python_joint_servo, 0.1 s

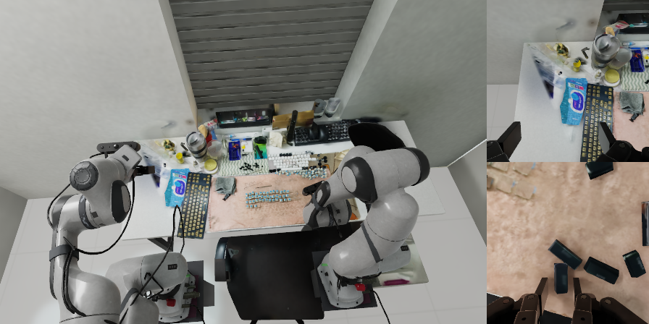R joints 5 17 5 -173 8 190 -17, 267 -324 18, 0 0 -100, 31 -95 0, 31. L joints 4 -64 5 -161 2 125 7, 349 410 458, 48 1 -88, -1 -100 -1, 88. Camera -110 40 1320, 47 -2 -88, -7 -100 -2
right.servo_j([0.083, 0.297, 0.087, -3.024, 0.137, 3.315, -0.295])
right.gripper.move(0.031)
left.servo_j([0.078, -1.119, 0.088, -2.804, 0.034, 2.186, 0.114])
left.gripper.move(0.088)

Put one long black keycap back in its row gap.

right.servo_j([0.084, 0.297, 0.087, -3.024, 0.135, 3.315, -0.294])
right.gripper.move(0.032)
